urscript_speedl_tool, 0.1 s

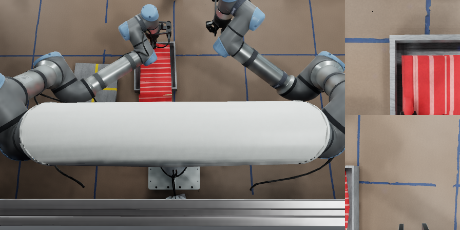R 202 1300 724, 0 100 -1, 100 0 4, 27. L -117 1527 787, 0 100 0, 3 0 -100, 12. Camera 1602, -1 97 24, 100 1 0

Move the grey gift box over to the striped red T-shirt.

speedl(in_tool([0.000, 0.000, 0.000, 0.00, 0.00, 0.00]), a=5) # right
rq_move(178) # right
speedl(in_tool([-0.002, 0.000, 0.012, 0.00, 0.00, 0.00]), a=5) # left
rq_move(255) # left
